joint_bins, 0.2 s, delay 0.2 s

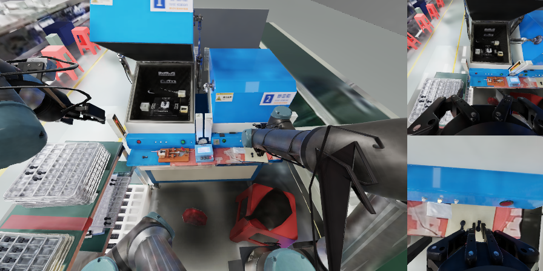R joints -88 -108 -117 -45 90 -182, 508 -370 18, -1 0 -100, 6 -100 0, 19. L joints -44 -53 -110 -85 70 -139, 374 316 423, 49 2 -87, 2 -100 -1, 88. Camera 33 -10 750, 65 -4 -76, -4 -100 2

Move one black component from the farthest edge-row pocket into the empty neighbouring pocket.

121 139 140 106 128 121 53 128 128 128 128 128 128 255
